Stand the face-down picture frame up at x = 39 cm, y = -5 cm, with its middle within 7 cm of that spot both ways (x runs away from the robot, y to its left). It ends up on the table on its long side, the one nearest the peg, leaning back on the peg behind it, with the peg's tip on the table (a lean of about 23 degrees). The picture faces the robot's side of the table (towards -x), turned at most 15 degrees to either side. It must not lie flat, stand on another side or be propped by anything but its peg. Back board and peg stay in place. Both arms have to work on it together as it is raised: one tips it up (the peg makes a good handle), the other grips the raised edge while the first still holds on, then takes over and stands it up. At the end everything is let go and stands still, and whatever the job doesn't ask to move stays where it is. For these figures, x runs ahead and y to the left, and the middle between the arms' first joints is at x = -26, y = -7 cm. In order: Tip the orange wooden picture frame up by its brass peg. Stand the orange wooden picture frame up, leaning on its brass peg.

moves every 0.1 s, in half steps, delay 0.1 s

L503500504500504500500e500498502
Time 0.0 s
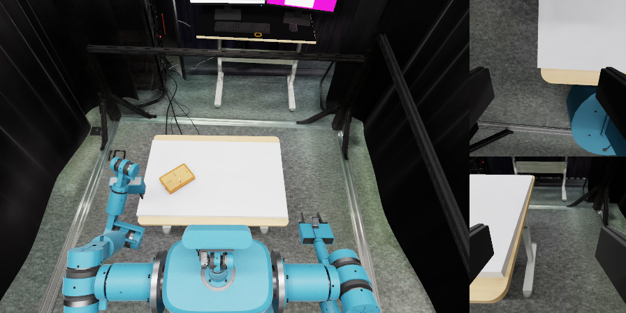C555 R598822398499538593600501501072e603804252 L384820415498600502600502504073e380795360

R498494502 L513498516500512498500e502492510
R498494502 L529500531501524496500e504486518
R498496502 L541500543501534496500e505480524
R498494502 L553502551501542494500e506474531
R500494502 L564502556501550494500e507468535
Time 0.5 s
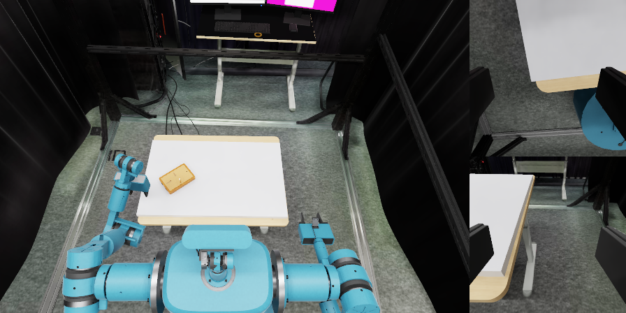C555 R598822398499538593600501501072e603804252 L392822424502600502598498478073e381791364

L571502559501556494500e508462539
L577504560502558491500e510458541
L579504558502560489500e511456543
L576504554502560491500e511452543
L576502552504558491500e511448543
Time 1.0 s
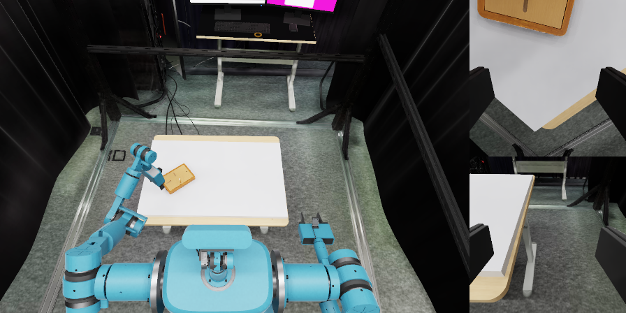C555 R598822398499537593600501501072e603804252 L413824439512599500569492428073e383781374

L571502547506556491500e510450539
L564502544506552491500e511448536
L555502542506548491500e511448535
L542500538507542493500e510450531
L534500536509536494500e509454527
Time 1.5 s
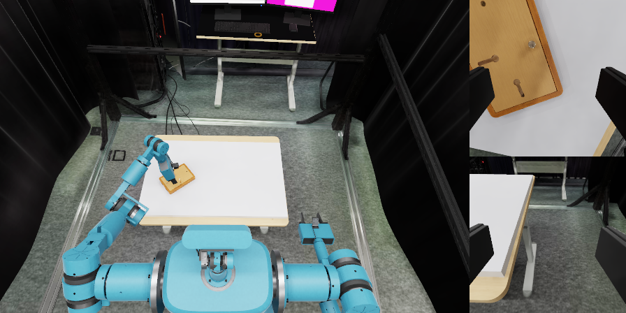C555 R598822398499537593600501501072e603804252 L429827451521598498526493404073e386768383

L527498533509530494500e509458523
L518496529507524496500e508460519
L513494524505520497500e507466517
L508494519504514497500e506474511
L504494511504506499500e503486505
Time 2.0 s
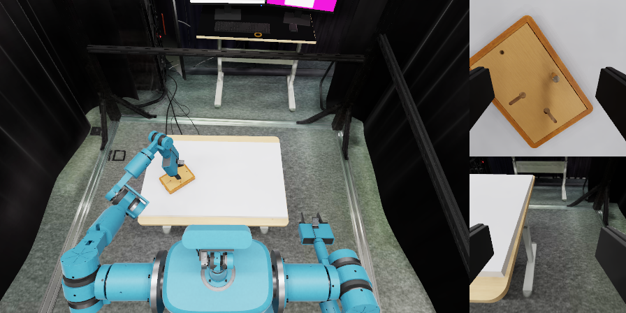C555 R598822398499537593600501501072e603804252 L435827458525597500503499400073e388760388

L501496504e498494502
hold
L498496500
L500494502
L500496502
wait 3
L495508495500500500460
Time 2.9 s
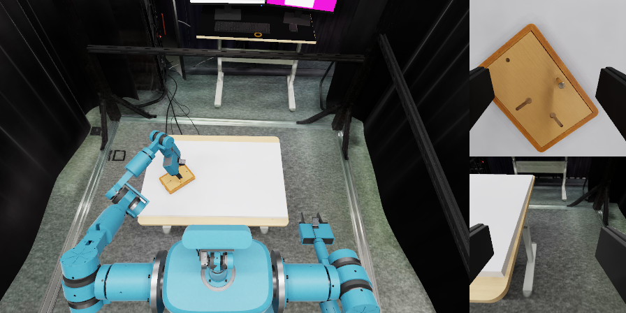C555 R598822398499537593600501501072e603804252 L436827458525597501501500400073e388760388

L489518488498500500460
L487522484498500500472
L489520486500500500487
L489522486500500500495
L489520486
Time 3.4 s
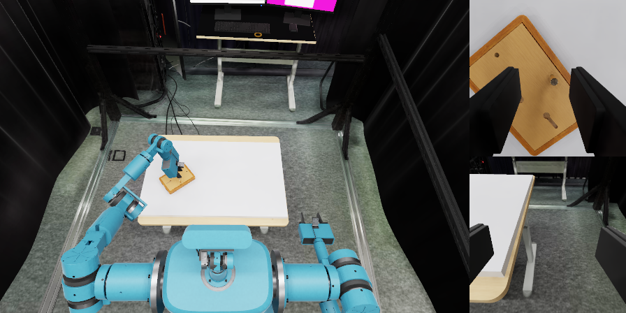C555 R598822398499537593600501501072e603804252 L434831455526597500501500400033e385763386

L495520493
L500522498
L502520500
L502518500
L502516500
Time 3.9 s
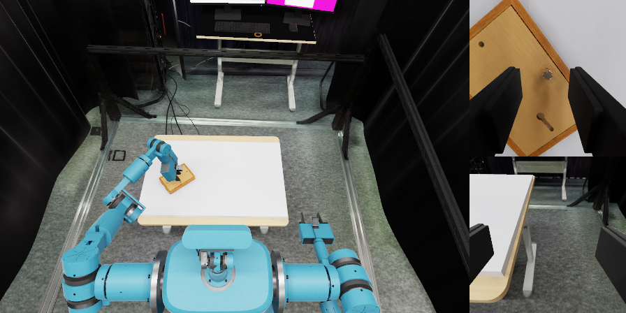C555 R598822398499537593600501501072e603804252 L432836454525597500502500400033e384766385

L500514500
L500514500
L502512500
L502508500
L500506500
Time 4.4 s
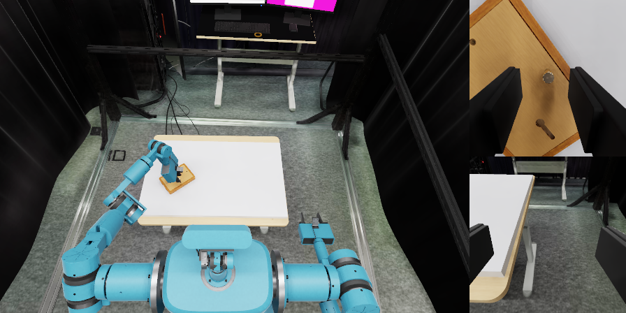C555 R598822398499537593600501501072e603804252 L432839454525597500502499400033e385767384

L500508500
L500508500
L500508498
L500508498
L502506500
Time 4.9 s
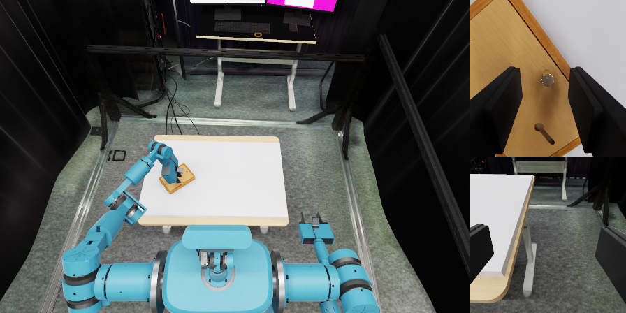C555 R598822398499537593600501501072e603804252 L432841454525597500502500400033e385767384

L502506500
L500506500
L500504500
L500504500
L500506500
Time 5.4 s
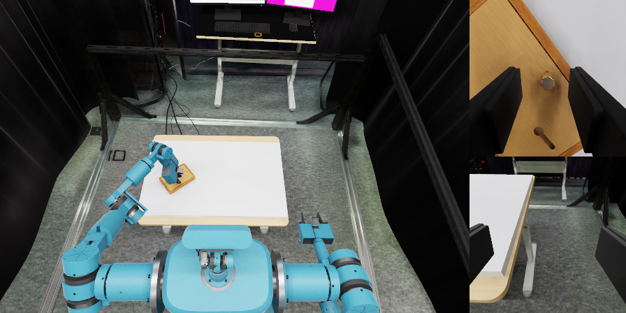C555 R598822398499537593600501501072e603804252 L432843454525597500502500400033e385768384

L502506500
L500504500
L500504500
L502506500
L502504500
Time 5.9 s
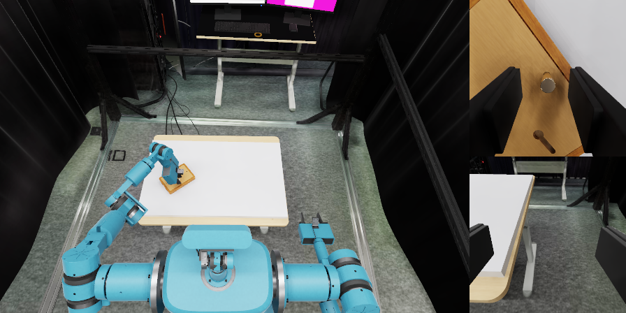C555 R598822398499537593600501501072e603804252 L432844454525597500502500400033e386768384

L500504500
hold
hold
hold
hold
L500500500500500500467
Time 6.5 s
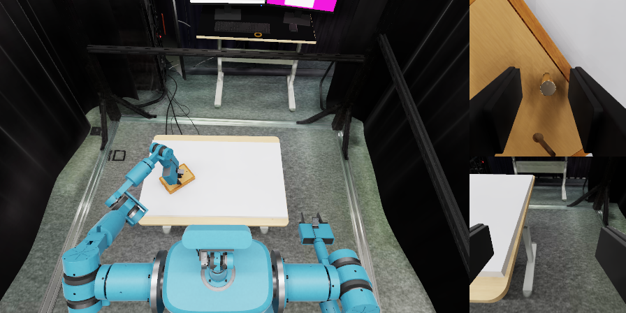C555 R598822398499537593600501501072e603804252 L432845454525597500502499400033e386768384

L500500500500500500467
L500500500500500500480
L500500500500500500494
L500500500500500500494
L500500500500500500494
L499484496500492500494
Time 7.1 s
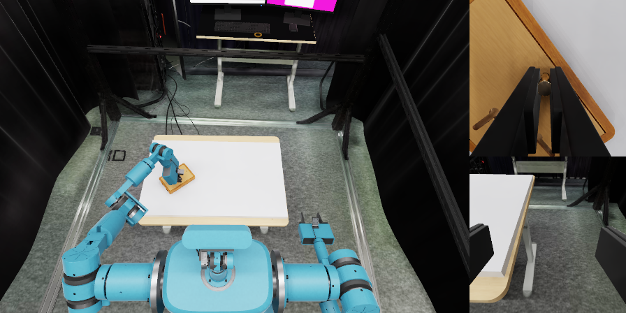C555 R598822398499537593600501501072e603804252 L432845454525597500502500400007e385769383

L498470492502484502494
L498480490505474503494
L495496487503466504494
L496502482503464504494
L496502482503464504494
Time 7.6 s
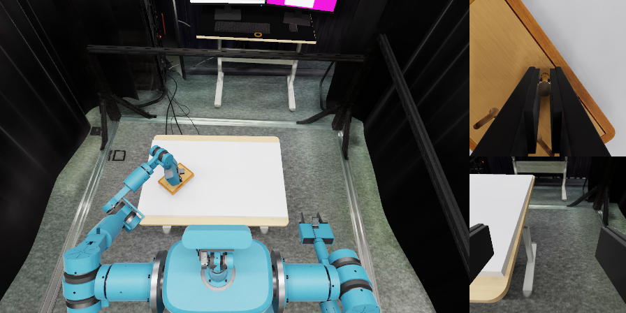C555 R598822398499537593600501501072e603804252 L433840451522597509529503404006e382775379

L496502482503466504494
L497500484503466505494
L496502482502464508494
L498498482504464507494
L499498484502466508494
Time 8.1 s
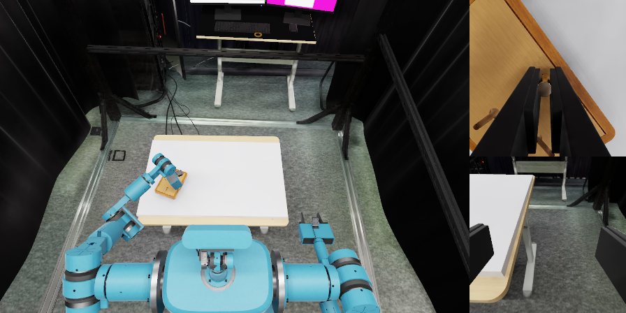C555 R598822398499537593600501501072e603804252 L430840447510598518560508421006e382783373

L499500484502466508494
L498500482499466506494
L499496484499466506494
L499498484500464508494
L501498484498464509494
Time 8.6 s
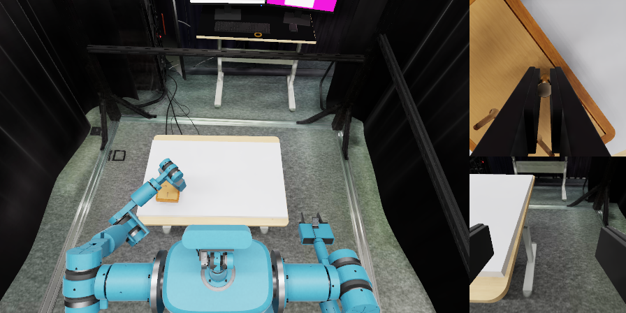C555 R598822398499537593600501501072e603804252 L429840442495598518585514448006e390787371

L501498484498466509494
L499496484498466509494
L499496484495466507494
L499496486495466507494
L499496486493464507494
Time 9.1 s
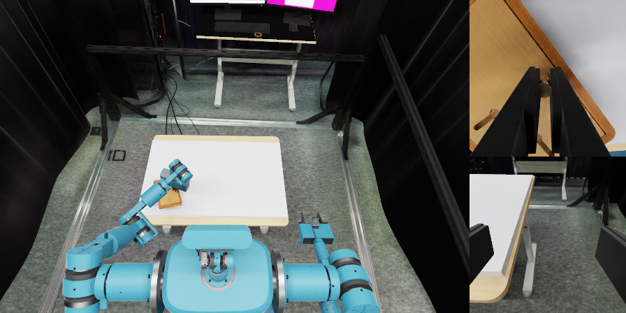C555 R598822398499537593600501501072e603804252 L428840438483598511595519475006e399786372

L499496484493466505494
L499492484493466505494
L499492486491464506494e518474519
L501490485491466506494e513470522
L497488486491466506494
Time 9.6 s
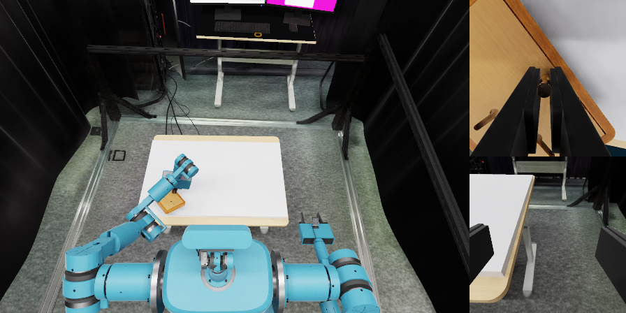C555 R598822398499537593600501501072e603804252 L427838433476597496597525507006e406782375

L499490486490464502494
L499492486490466502494
L499490486490466502494
L500488488490464500494e500466522
L500488490490464500494e495460525
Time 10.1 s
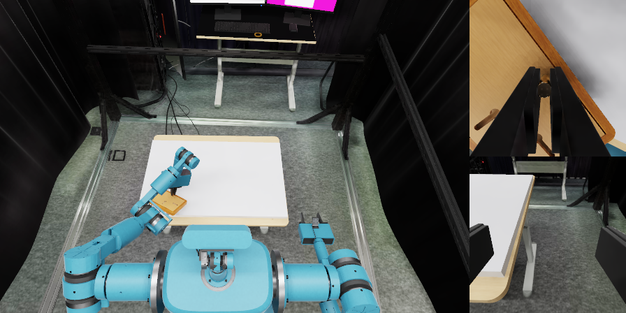C555 R598822398499537593600501501072e603804252 L428836429479595478589528537006e411774379

L497484495490466500494
L498484492487466498494
L500486492489466498494
L503484495489464496494
L502486498489464494494e484460522
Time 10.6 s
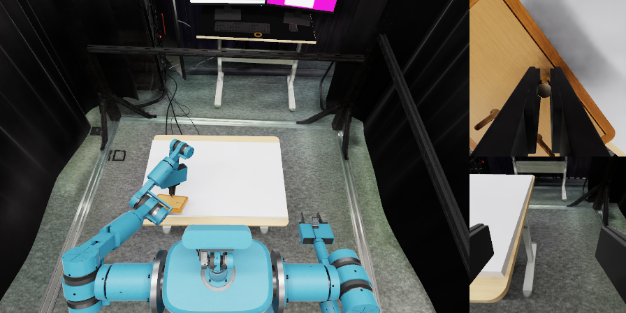C555 R598822398499537593600501501072e603804252 L426833426489592462572533561006e410765384

L500484500491466494494e477464519
L500484500491466496494
L500486498491464494494
L502488498490466492494
L502488500490466492494
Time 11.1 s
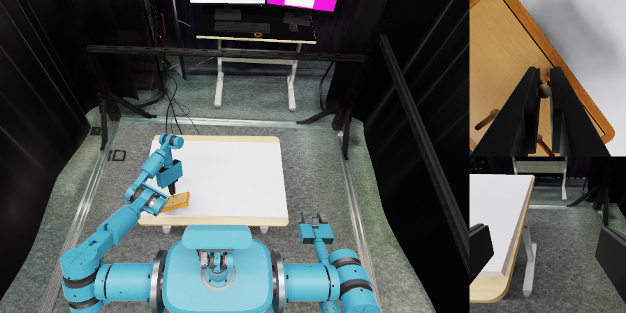C555 R598822398499537593600501501072e603804252 L428829426509588453551536578006e405759387

L502486500492464491494
L500488498494464491494e458524492
L500490498492466489494e457530488
L496496499495482495494
hold
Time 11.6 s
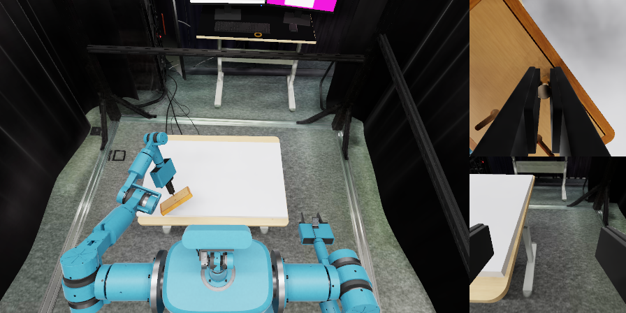C555 R598822398499537593600501501072e603804252 L427826426529584454528539588006e398762387

hold
hold
hold
R493502504500500502500e499502504
R476506513500498510500e497508515
R453510528498496521500e496516531
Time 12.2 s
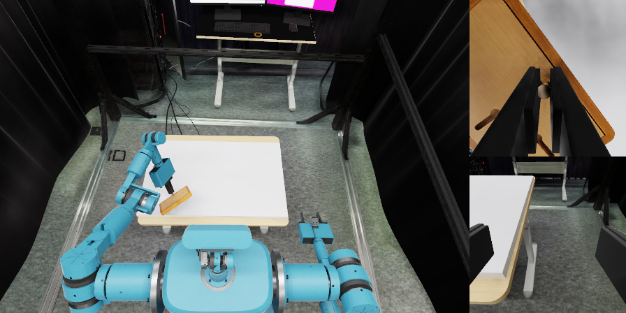C555 R596822399497537593600504502072e603806255 L427826426530584454528538588006e397762387

R429510541498494529500e495524548
R404508550497490537500e492528561
R379506559495488544500e489532576
R360500563491486549500e488532590
R343492562490482551500e488530600
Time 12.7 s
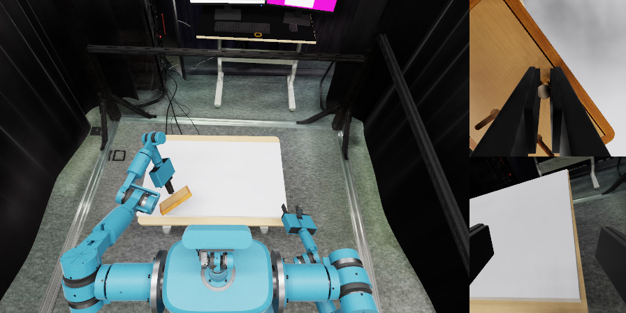C555 R568825413474537589591541509072e601812273 L427826426530584454528538588006e397762387

R328484559486478552500e486526611
R315476551482474553500e484520624
R313468542477472549500e483510630
R312466530472470542500e480500637
R314460517469468539500e480490643
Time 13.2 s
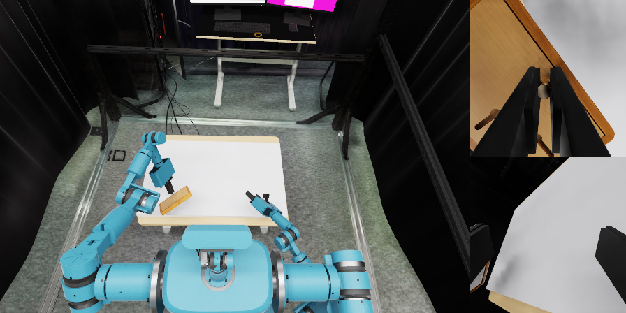C555 R518819424437533571557581513072e597816305 L427826426530584454528538588006e397762387

R323460503467468531500e480478643
R342462495466470523500e479466641
R354466484461470518500e479456637
R375472478461474510500e478444633
R395476476462478502500e478436625
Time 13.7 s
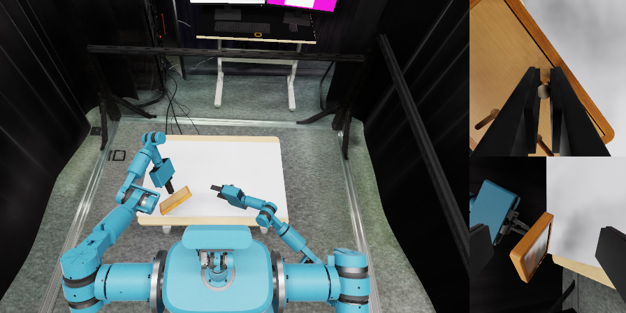C555 R475811421415536537536593491072e591807340 L427826426530584454528538588006e397762387

R416482478462480495500e478430615
R433486483464484493500e478426602
R453488487467490490500e483426587
R467490490471494487500e485428576
R479492496475498489500e486432564
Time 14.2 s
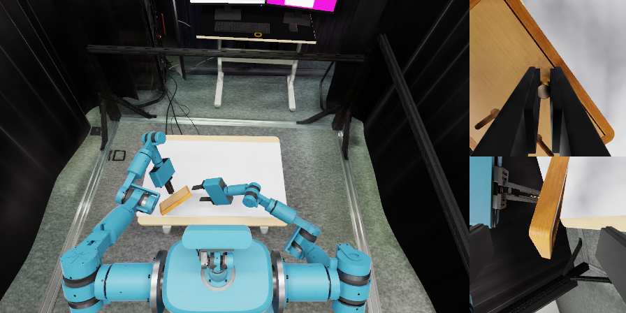C555 R459809415415551510545582465072e586789366 L427826426530584454528538588006e397762387

R486492501477500488500e487436556
R493492504481500487500e486444544
R495492503484502491500e489452535
R497494505491502494500e495466524
R501498504495500495500e496480513
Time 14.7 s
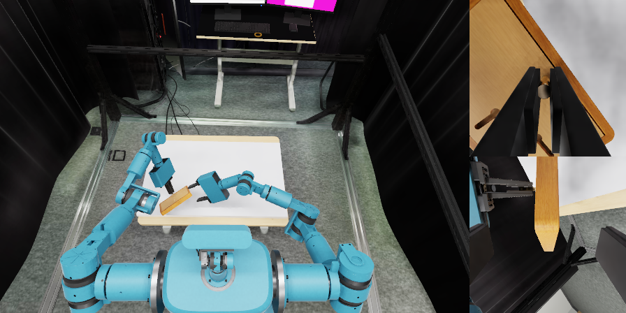C555 R457808416420559502551571451072e583776378 L427826426530584454528538588006e397762387

Re499494504
hold
hold
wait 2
R492506500502500502473
R485512499502500502473
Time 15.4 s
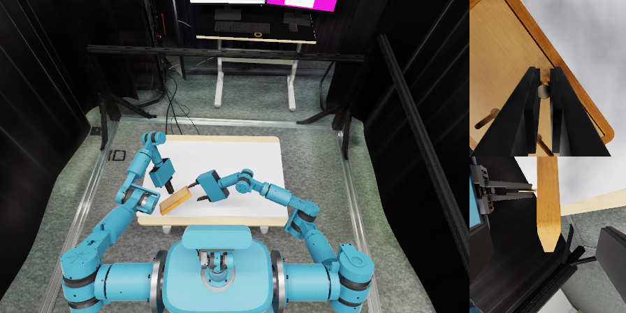C555 R456808416420560501551570450055e582774379 L427826426530584454528538588006e397762387

R487514496502498500484
R489512498502498500495
R489510498
R489510498502498502500e487514488
R494506499e490514490
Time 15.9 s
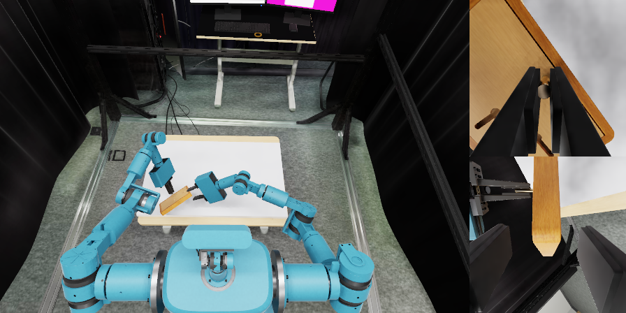C555 R453811416420559501552571453046e580775378 L427826426530584454528538588006e397762387

R494504499
R492506500
R492506500
R492506500
R494504499
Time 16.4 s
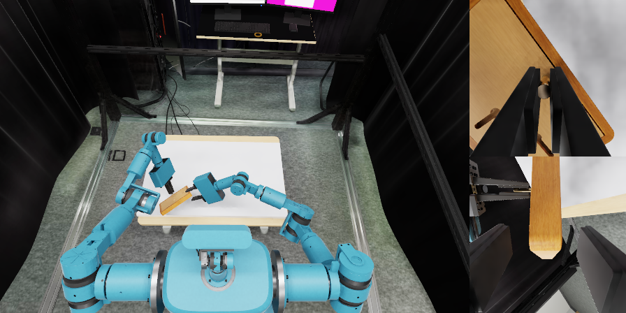C555 R451812416419559501552571453045e577777376 L427826426530584454528538588006e397762387

R496504501
R494504501
R494504499
R496504499
R496504501
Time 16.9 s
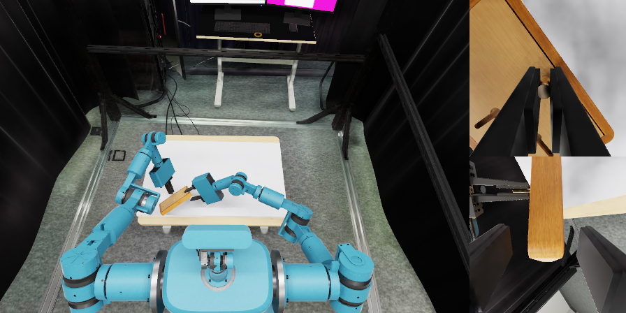C555 R450813416419559502552571453045e576777376 L427826426530584454528538588006e397762387

R496502501
R496502499
R496504499
R496504501
R496502501
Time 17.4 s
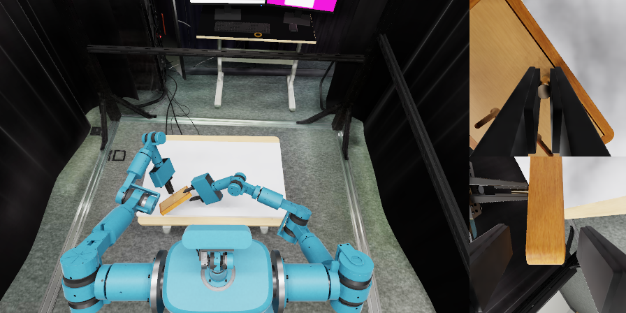C555 R449814416420559502552571453045e574777376 L427826426530584454528538588006e397762387

R496502499
R496504499
R498504500
hold
hold
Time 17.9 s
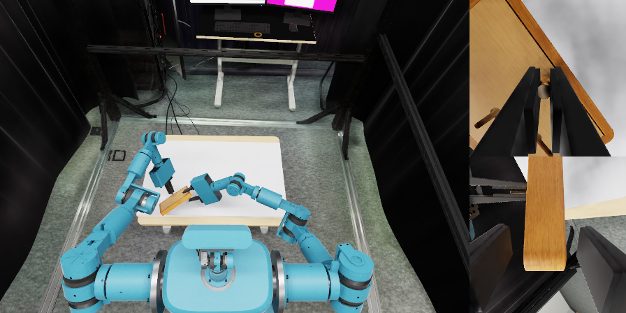C555 R448815416420559502552571453045e574777376 L427826426530584454528538588006e397762387

hold
hold
R500500500500500500460
R500500500500500500460
R500500500500500500467
R500500500500500500481
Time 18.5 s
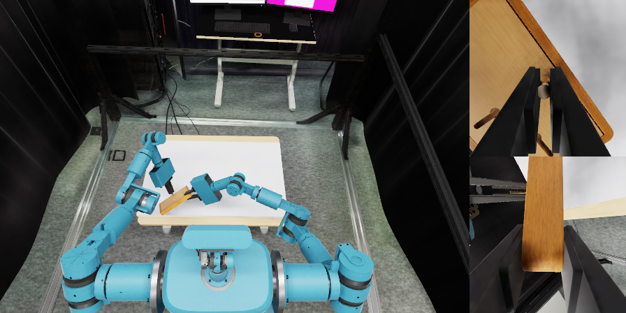C555 R448815416420559501552572453020e574777376 L427826426530584454528538588006e397762387

R500500500500500500481
R500500500500500500481
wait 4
L500500500500500500527
L500500500500500500527
L500500500500500500517
hold
hold
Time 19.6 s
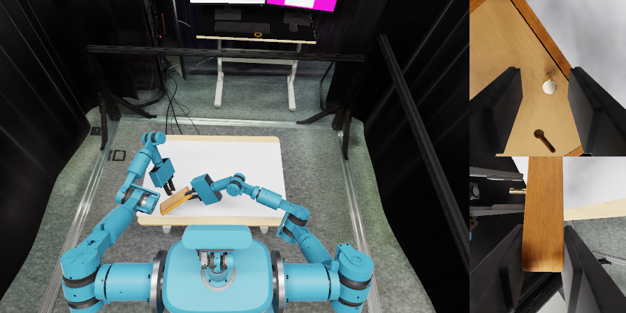C555 R448816416420560501552571453020e574777376 L427826426530584454528538588032e397760387

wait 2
L483470516
L467440529
L456426513
L444420493
L444424487
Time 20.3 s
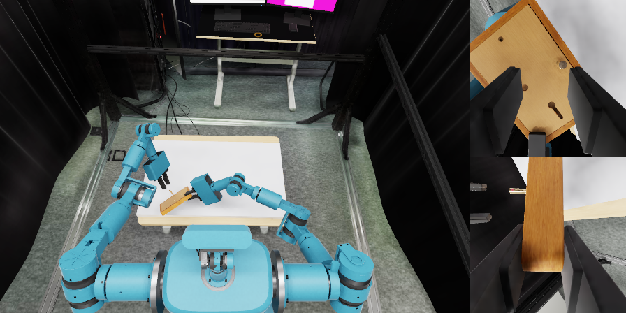C555 R448816416420560501552571453020e574777376 L419811427529583453529539587032e393755389

L444426485
L466458493
L492492500
hold
hold
